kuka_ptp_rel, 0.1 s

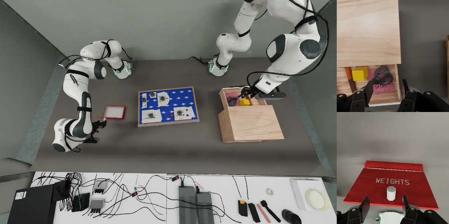R joints 1 58 -10 -44 9 64 -5, 602 -545 176, -61 7 -79, -2 -100 -7, 58. L joints -20 -12 16 -115 3 104 -5, 502 504 397, 0 0 -100, 0 -100 0, 53. Camera 833 38 1054, -33 -4 -94, 0 100 -4

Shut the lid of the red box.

R: PTP_REL {A1 -0.17, A2 0.08, A3 0.29, A4 0.11, A5 -0.26, A6 -0.01, A7 0.06}
R: GRIP(58.7)
L: GRIP(52.1)
